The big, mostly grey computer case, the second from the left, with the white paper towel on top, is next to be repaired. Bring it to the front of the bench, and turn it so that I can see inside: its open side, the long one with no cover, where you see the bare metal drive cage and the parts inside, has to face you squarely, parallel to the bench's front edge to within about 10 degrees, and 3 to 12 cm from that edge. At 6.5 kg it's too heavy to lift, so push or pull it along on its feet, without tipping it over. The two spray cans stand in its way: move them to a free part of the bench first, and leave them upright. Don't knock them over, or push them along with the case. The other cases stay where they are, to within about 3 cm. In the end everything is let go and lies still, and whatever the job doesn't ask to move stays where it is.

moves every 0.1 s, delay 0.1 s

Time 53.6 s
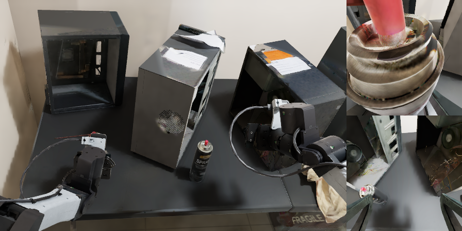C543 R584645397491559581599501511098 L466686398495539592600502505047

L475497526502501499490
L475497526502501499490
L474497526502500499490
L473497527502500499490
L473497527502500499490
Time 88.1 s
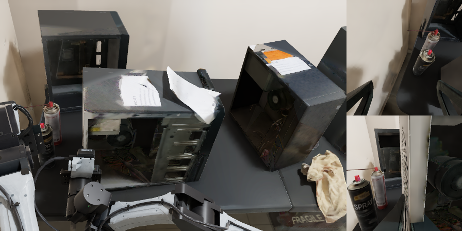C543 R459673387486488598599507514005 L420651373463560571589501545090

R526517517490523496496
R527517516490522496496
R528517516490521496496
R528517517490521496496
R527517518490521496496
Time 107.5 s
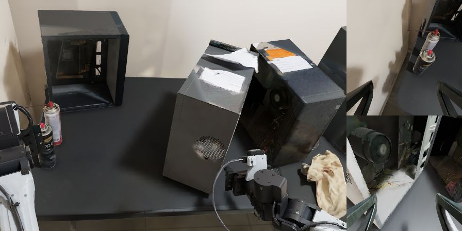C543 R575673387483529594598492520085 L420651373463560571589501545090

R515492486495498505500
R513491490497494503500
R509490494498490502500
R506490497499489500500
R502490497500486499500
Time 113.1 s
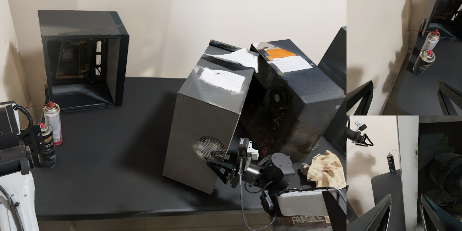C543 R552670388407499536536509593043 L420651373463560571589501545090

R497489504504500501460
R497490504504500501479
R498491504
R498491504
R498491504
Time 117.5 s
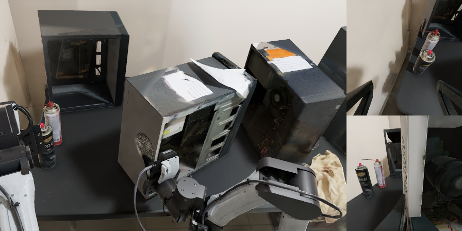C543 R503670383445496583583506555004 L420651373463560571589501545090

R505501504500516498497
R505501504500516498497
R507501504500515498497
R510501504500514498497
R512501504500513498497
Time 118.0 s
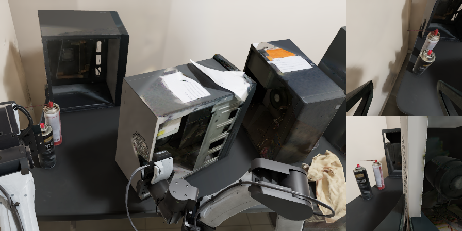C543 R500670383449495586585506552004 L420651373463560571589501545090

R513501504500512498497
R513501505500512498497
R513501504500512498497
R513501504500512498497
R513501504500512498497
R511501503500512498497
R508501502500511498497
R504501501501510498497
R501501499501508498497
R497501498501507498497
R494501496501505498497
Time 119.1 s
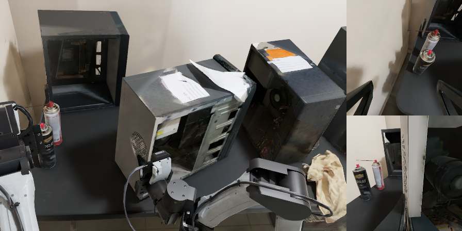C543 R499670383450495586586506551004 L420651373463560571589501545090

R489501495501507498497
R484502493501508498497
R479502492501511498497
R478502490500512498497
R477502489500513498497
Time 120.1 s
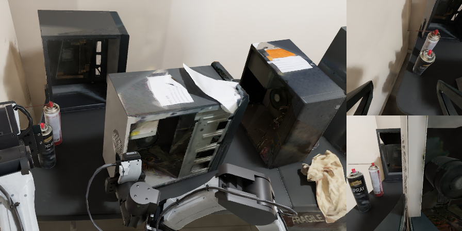C543 R482671383466494594594506534004 L420651373463560571589501545090

R484504493499516496497
R485504495499517496497
R486504498498517496497
R488504501498518496497
R491504504498516496497
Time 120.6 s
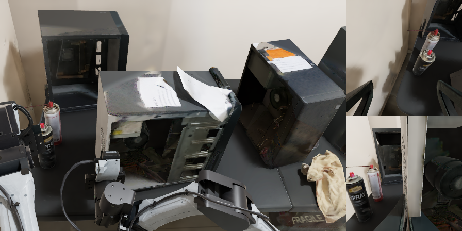C543 R472671384478493597597506522004 L420651373463560571589501545090

R493504506498515496497
R495504508498512496497
R496503511499510496497
R495502512500506496497
R493500512501503496497
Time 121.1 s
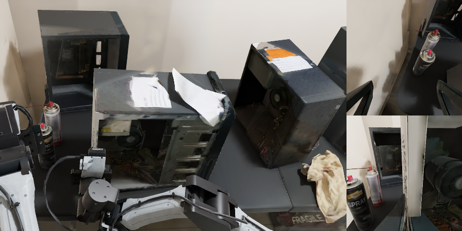C543 R465671386487493599599506514004 L420651373463560571589501545090

R494501509501501496497
R491500508501499496497
R490499508502497496497
R488498509502496496497
R487498509502495496497
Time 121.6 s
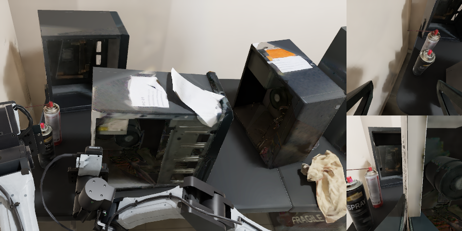C543 R464671387488492599599506513004 L420651373463560571589501545090

R485497509503494495497
R483497509503492495497
R481496510504491495497
R481496509504491495497
R482496508504491496497
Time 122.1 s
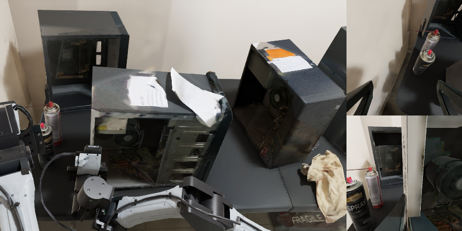C543 R463671388488493599599506512004 L420651373463560571589501545090

R483496507504491496497
R483496507504491496497
R483496507504491496497
R483496507504491496497
R483496507504491496497
R483496507504491496497
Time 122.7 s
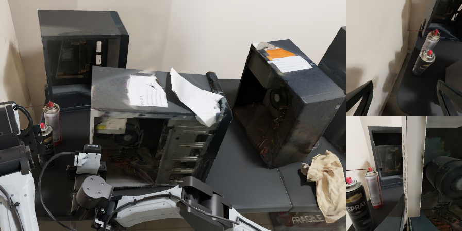C543 R463671389488493599599506512003 L420651373463560571589501545090

R490498503502494496497
R498500500500497496497
R497500500500497496540
R497501500500497496540
R497500501500497496540
R498499501500497496540
R498498501501498496536
R498497501501498496517
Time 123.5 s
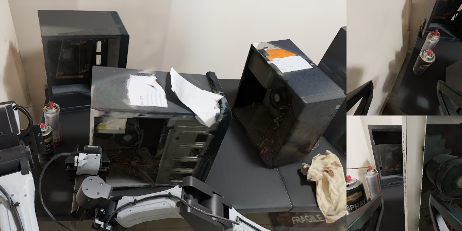C543 R463673389488493599599506512074 L420651373463560571589501545090

R498494501501498497500
R498494501501498497500
R499494501
R500496501
R502498495499499499500
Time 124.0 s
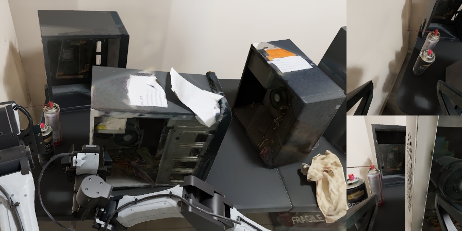C543 R462672388485493599599503515084 L420651373463560571589501545090

R504500489
R506498480497498499500
R507495475495498500500
R507495467494498501500
R507494466494498502500
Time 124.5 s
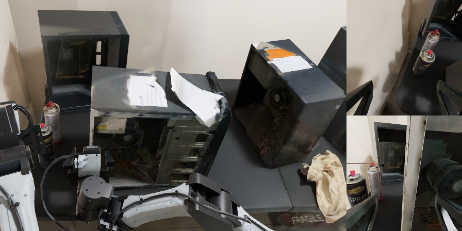C543 R464670385482496598598499518084 L420651373463560571589501545090

R507500476496500501500
R508506482496501500500
R508509486496502499500
R509508486497502499500
R508503486497503500500
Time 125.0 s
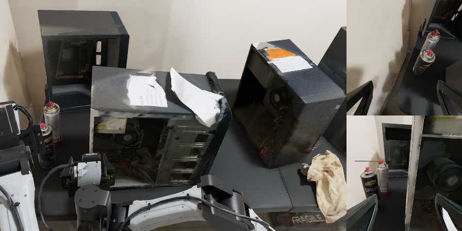C543 R464668376477501597597499523084 L420651373463560571589501545090

R507501487498503502500
R507501489498503502500
R507500490498503502500
R508500490498503501500
R508500489498503501500
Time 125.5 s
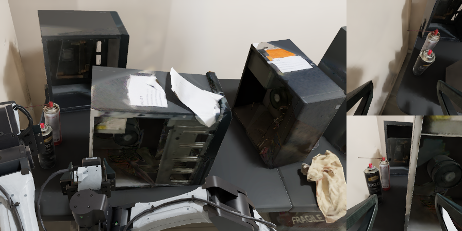C543 R465668372475504597597499525084 L420651373463560571589501545090

R508500491499503501500
R507502494500504501500
R506503497500504502500
R506503498500504502500
R506503498500504502500
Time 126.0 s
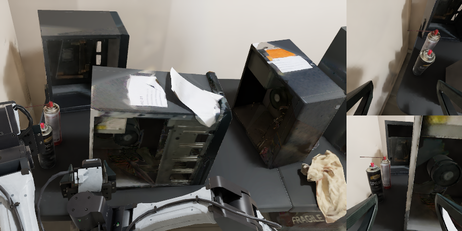C543 R466667369474505597597499526084 L420651373463560571589501545090

R506502498500504501500
R505502498500504501500
R503501499
hold
hold
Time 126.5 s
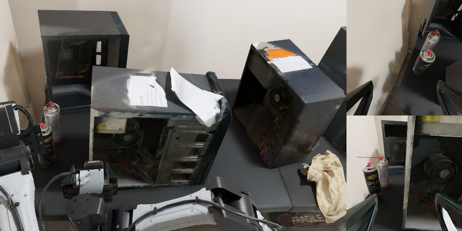C543 R467668369478505597598500522084 L420651373463560571589501545090

hold
R498500500
R498500500
R498499500
R498500500
R498501500
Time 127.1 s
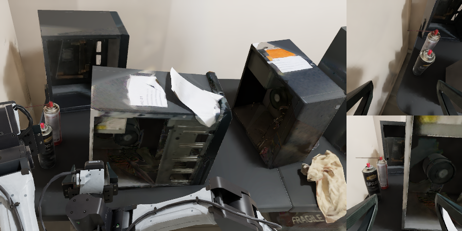C543 R467667369479505598598500521084 L420651373463560571589501545090

R498502500
R499503500
R499503500
R499504500
R499504500
R499504500
R499504500
R499504500
R499503500
R499503500
R499502500
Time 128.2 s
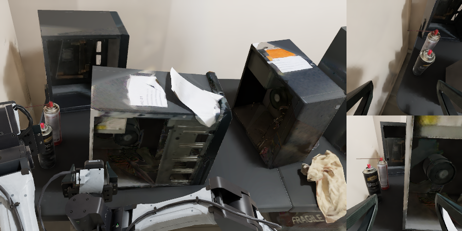C543 R467667369479504598598501521084 L420651373463560571589501545090

hold
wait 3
R508499498499497500500
R516498496498495499500
R530496493497491498500
R539484490495489501500
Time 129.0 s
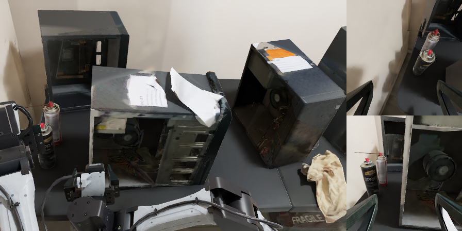C543 R470672369477506597597495524084 L420651373463560571589501545090

R544473491494489504500
R544470493493491506500
R536479496494493505500
R537488500494496502500
R540493503494497500500
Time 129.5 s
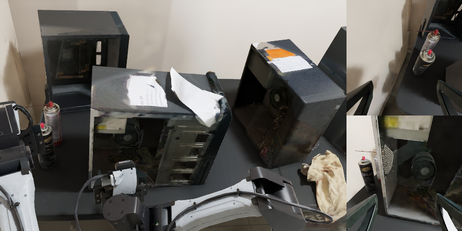C543 R485665366467512594594497533084 L420651373463560571589501545090

R543494505494498499500
R547490507494499500500
R547488508494499501500
R547492509494500500500
R548494511494501499500
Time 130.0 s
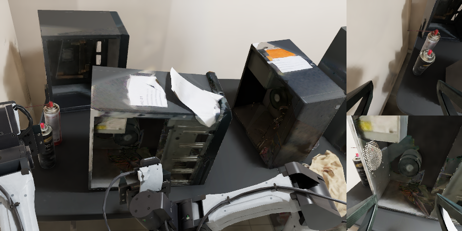C543 R500662366464519592593498537084 L420651373463560571589501545090

R549495511494501498500
R548497510494501498500
R550497510494501498500
R550498510494500498500
R549500509494500497500
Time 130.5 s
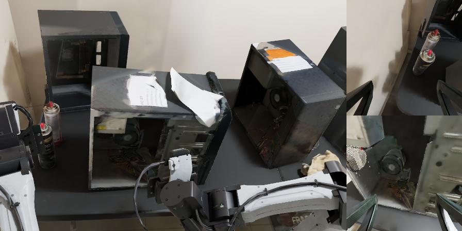C543 R517658369465525590593499536084 L420651373463560571589501545090

R549499509494500497500
R549500508494500497500
R548502508494500496500
R549503508494500496500
R549504508494500496500
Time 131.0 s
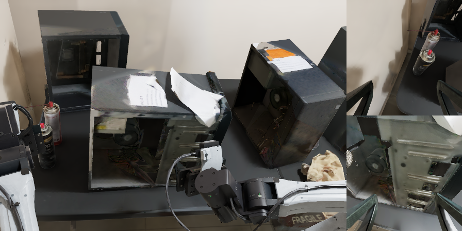C543 R534654372465531589593501536084 L420651373463560571589501545090

R547505507494500495500
R547505506494499495500
R546506505494499494500
R544508504495498493500
R532509502496498493500
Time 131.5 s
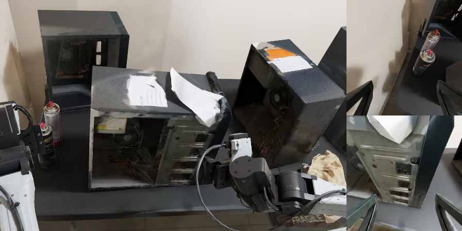C543 R551651376467536587594504534084 L420651373463560571589501545090

R525511501496498493500
R522511501496498494500
R522509501497498495500
R520506501497498497500
R517504500498498498500
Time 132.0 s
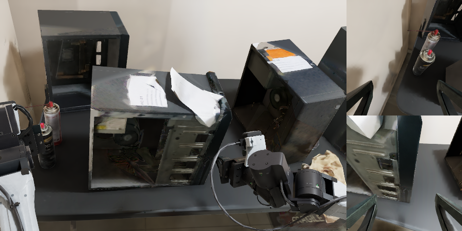C543 R561652377469542585594500534084 L420651373463560571589501545090

R514504500498498498500
R512504499
R511503499
R511501500
R510501500
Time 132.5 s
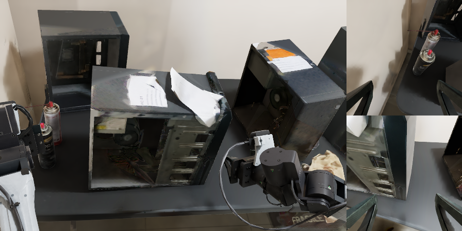C543 R566651377468544584594500535084 L420651373463560571589501545090

R507501500
R505502499
R504502499
R504502499
R504501500
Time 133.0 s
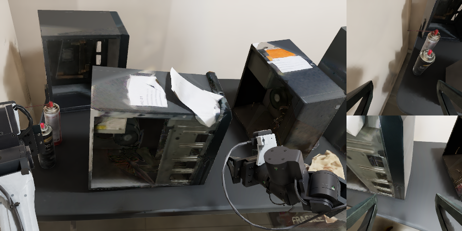C543 R567651377468544584593500536084 L420651373463560571589501545090

R504501500
R503502500
R501503500
R500503500
hold
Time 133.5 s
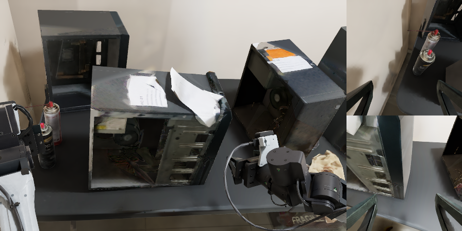C543 R568652377468544584593500536084 L420651373463560571589501545090

hold
R499498501
R499498501
R499498501
hold
hold
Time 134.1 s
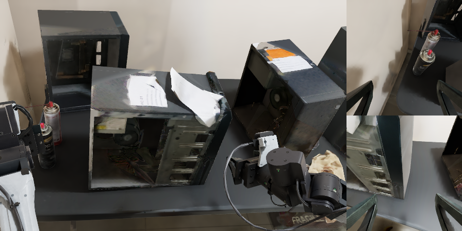C543 R568652377468544584593500536084 L420651373463560571589501545090

hold
hold
hold
hold
hold
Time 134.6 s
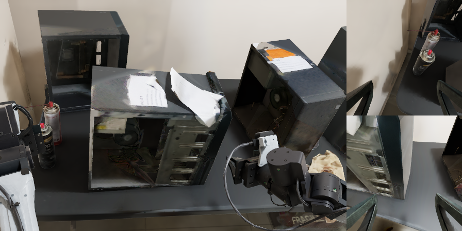C543 R568652377467543584593500536084 L420651373463560571589501545090

hold
hold
hold
hold
hold
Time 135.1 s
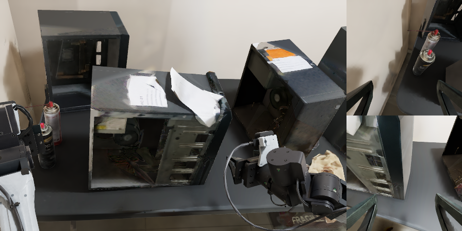C543 R568652377467543584593500536084 L420651373463560571589501545090

hold
hold
hold
hold
hold
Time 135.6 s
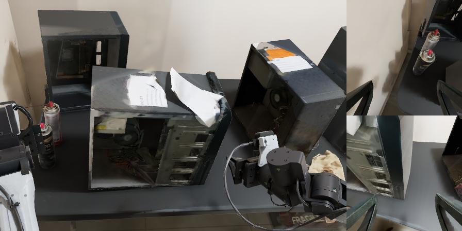C543 R568652377467543584593500536084 L420651373463560571589501545090

done
